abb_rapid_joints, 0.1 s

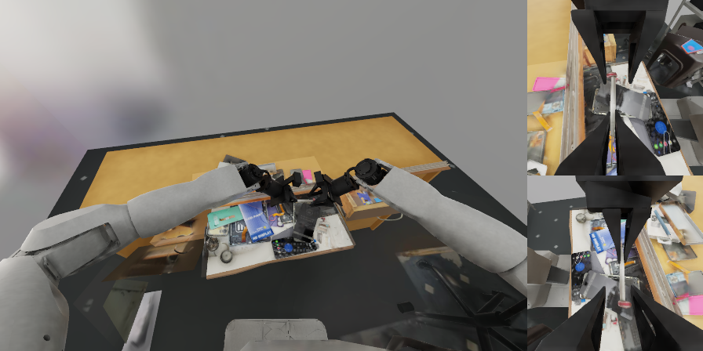R joints -35 -53 52 102 -21 -24 60, 518 -119 148, -1 70 -72, 100 2 -1, 37. L joints 55 40 -80 -97 38 24 38, 526 -55 136, -2 -76 -65, -100 2 0, 7. Torso joints -343. Base. Camera 160 59 727, 63 0 -77, 0 -100 0
T_ROB_R: MoveAbsJ [-34.9,-53.3,51.6,101.9,-20.5,-23.7,59.5], vmax, fine, tool0;
T_ROB_R: g_MoveTo 36.7;
T_ROB_L: MoveAbsJ [55.3,40.4,-79.7,-96.8,37.7,24.0,38.1], vmax, fine, tool0;
T_ROB_L: g_MoveTo 6.9;
Set_torso [-343.1];
Set_base [0.0,0.0,0.0];

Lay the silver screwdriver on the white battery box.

T_ROB_R: MoveAbsJ [-37.2,-53.7,53.5,103.0,-16.8,-25.1,61.8], vmax, fine, tool0;
T_ROB_R: g_MoveTo 38.1;
T_ROB_L: MoveAbsJ [55.8,42.7,-79.6,-95.7,36.9,21.2,39.3], vmax, fine, tool0;
T_ROB_L: g_MoveTo 0.4;
Set_base [0.0,0.0,-0.1];
